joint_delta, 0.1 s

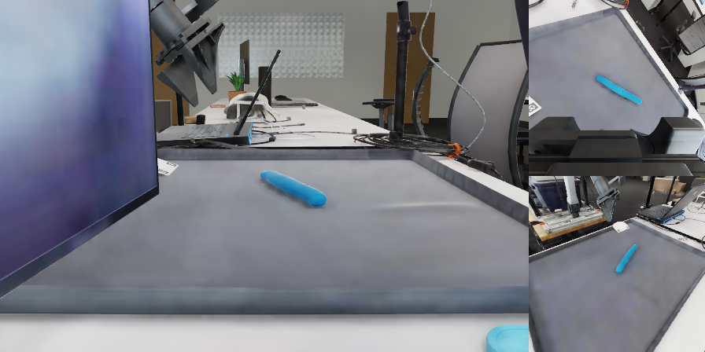R joints 0 104 93 -41 -7 -49, 467 -14 169, 62 12 -78, 64 -65 41, 51. Camera 572 -838 193, 0 98 -19, 100 0 0

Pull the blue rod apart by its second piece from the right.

R512592573441496341501
